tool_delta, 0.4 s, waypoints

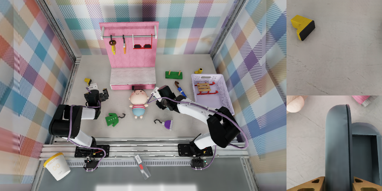R 110 870 460, -20 82 53, 69 -26 67, 20. L -323 883 535, -23 45 86, 96 -2 26, 93. Camera 954, 0 87 50, 100 1 0

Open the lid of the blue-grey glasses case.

R508510493494504503497 L500500500
